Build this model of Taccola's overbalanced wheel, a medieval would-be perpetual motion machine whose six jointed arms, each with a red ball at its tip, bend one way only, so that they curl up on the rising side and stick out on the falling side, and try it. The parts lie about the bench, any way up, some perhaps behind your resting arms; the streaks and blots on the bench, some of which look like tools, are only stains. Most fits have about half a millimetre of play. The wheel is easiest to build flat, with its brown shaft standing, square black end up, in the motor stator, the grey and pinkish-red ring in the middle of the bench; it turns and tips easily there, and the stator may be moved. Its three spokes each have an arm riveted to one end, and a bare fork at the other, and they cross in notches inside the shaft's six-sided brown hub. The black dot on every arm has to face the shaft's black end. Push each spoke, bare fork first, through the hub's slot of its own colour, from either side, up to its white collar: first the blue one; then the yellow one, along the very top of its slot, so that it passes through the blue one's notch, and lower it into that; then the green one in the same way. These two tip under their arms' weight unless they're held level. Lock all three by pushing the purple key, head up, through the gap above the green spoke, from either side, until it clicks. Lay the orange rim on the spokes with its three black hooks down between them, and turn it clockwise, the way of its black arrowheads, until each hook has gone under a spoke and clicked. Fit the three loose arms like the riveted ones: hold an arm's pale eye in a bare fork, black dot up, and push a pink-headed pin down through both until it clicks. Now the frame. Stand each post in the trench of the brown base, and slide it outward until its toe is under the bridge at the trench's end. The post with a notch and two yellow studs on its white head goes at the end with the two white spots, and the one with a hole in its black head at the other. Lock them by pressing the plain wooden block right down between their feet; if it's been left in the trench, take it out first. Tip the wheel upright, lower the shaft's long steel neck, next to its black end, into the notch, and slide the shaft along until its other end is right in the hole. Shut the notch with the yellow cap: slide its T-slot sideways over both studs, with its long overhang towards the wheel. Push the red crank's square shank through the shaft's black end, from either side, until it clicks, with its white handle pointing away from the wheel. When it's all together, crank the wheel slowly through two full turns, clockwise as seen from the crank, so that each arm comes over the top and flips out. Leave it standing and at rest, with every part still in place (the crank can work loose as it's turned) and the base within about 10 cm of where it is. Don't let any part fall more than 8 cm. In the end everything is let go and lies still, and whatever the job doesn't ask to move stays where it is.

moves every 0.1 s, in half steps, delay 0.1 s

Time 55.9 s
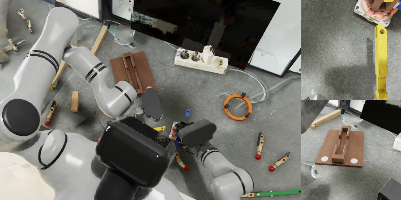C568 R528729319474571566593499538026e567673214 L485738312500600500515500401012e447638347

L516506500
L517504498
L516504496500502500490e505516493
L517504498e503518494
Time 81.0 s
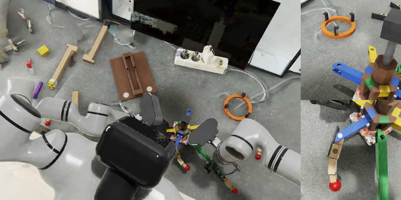C568 R553738285500600500580501560012e591633255 L522742316566575508512500401012e414670317

hold
L500500500501500502490
L500502500499500507490
hold
Le501506493
Le496506488
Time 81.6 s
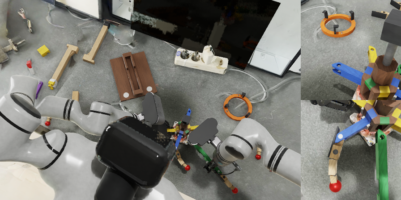C568 R553738286500600500580500560012e591633255 L522742316564577508512500401012e416670318

hold
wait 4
R501500502
R505502504
R499502507
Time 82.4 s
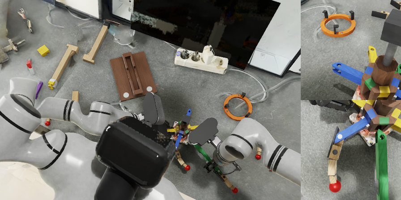C568 R554738286500600500580500560012e591633256 L522742316564577508512500401012e416671317

R492500511
R490498510
R494500510503500501490
R491500509
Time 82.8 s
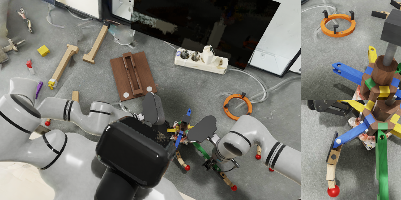C568 R553738288500600500580500560012e590633257 L522742316564577508512500401012e416671317

R491500509
R490498512
R490498515
R490498515
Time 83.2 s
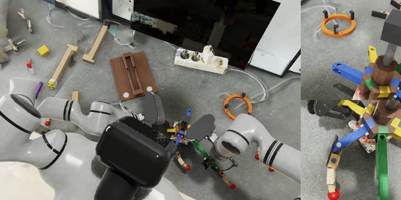C568 R551738289500600500580500560012e589634258 L522742316564577508512500401012e416671317

R489500513
R490500515
R490498512
R492498511
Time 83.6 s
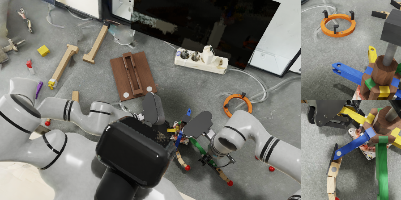C568 R550738291500600501580500560012e588634260 L522742316564577508512500401012e416671317

R490500512
R490500512
R490500512
R490500512
